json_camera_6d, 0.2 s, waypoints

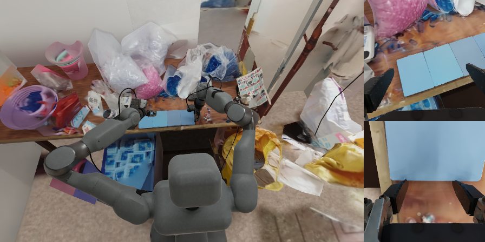R 94 -25 1450, -10 51 86, -6 -86 50, 69. L -216 -63 1278, 12 -13 98, 98 16 -10, 100. Camera 1255, 0 -50 -86
{"right": {"position": [0.094, -0.025, 1.450], "rotation": [-0.993, 0.005, -0.118, -0.063, -0.862, 0.502], "gripper": 0.069}, "left": {"position": [-0.216, -0.063, 1.278], "rotation": [0.145, -0.979, -0.144, 0.982, 0.160, -0.098], "gripper": 0.100}}

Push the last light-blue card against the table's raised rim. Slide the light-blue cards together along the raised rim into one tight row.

{"right": {"position": [0.087, -0.029, 1.440], "rotation": [-0.992, 0.006, -0.122, -0.067, -0.862, 0.503], "gripper": 0.070}, "left": {"position": [-0.216, -0.063, 1.278], "rotation": [0.145, -0.979, -0.144, 0.982, 0.160, -0.098], "gripper": 0.100}}
